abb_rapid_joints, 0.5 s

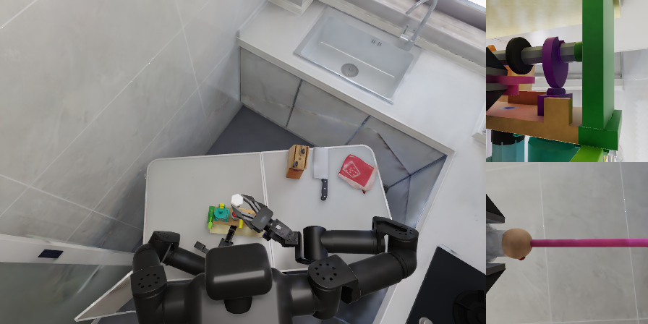R joints -54 -74 99 -152 134 15 33, 290 -20 401, 66 75 0, -75 66 9, 42. L joints -40 22 -125 -105 -162 -70 -88, 258 9 93, 89 -46 -2, 1 -3 100, 8. Camera 76 -20 1373, 35 -2 -93, -8 -100 0
T_ROB_R: MoveAbsJ [-53.5,-74.4,98.8,-151.7,133.5,14.9,33.2], vmax, fine, tool0;
T_ROB_R: g_MoveTo 41.7;
T_ROB_L: MoveAbsJ [-40.3,22.3,-125.0,-104.6,-161.6,-69.8,-87.7], vmax, fine, tool0;
T_ROB_L: g_MoveTo 8.2;

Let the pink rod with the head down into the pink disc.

T_ROB_R: MoveAbsJ [-53.7,-71.9,98.9,-151.8,137.9,10.9,34.6], vmax, fine, tool0;
T_ROB_R: g_MoveTo 29.5;
T_ROB_L: g_MoveTo 5.8;
